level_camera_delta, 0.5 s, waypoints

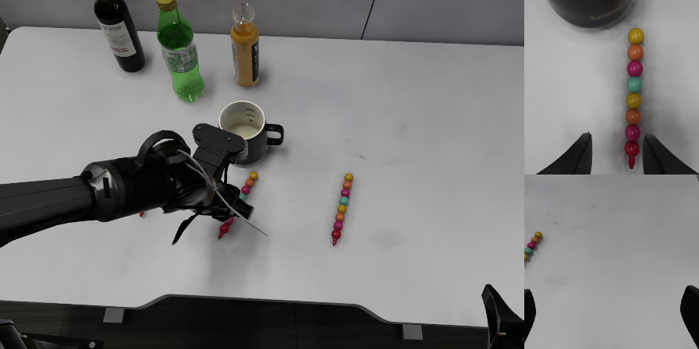R 315 484 76, 1 54 84, 100 -2 0, 99. L -73 620 252, 12 96 26, 91 0 -42, 34. Camera 703, 0 90 43, 100 0 0

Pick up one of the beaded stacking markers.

L517514497499503501499
